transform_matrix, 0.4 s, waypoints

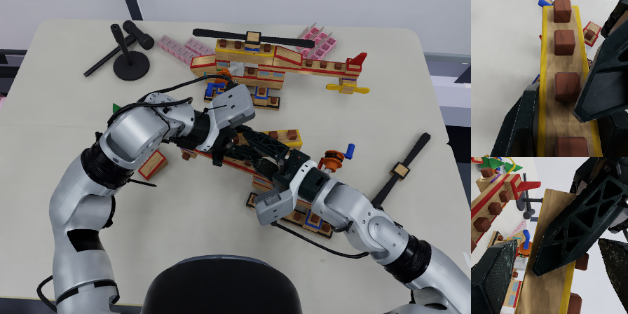R 295 -28 226, 60 78 -18, 12 14 98, 65. L 304 -35 216, 4 -80 -60, -98 -16 15, 31. Camera 63 -5 700, 42 1 -91, 1 -100 0
right matrix: -0.792 0.122 0.598 0.295 0.610 0.139 0.780 -0.028 0.012 0.983 -0.184 0.226; gripper: 0.065
left matrix: 0.218 -0.975 0.040 0.304 -0.575 -0.161 -0.802 -0.035 0.789 0.152 -0.596 0.216; gripper: 0.031

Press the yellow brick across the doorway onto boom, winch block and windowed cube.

right matrix: -0.780 0.108 0.616 0.269 0.625 0.160 0.764 -0.060 -0.016 0.981 -0.192 0.230; gripper: 0.055
left matrix: 0.216 -0.975 0.042 0.305 -0.573 -0.162 -0.804 -0.034 0.791 0.149 -0.594 0.218; gripper: 0.000
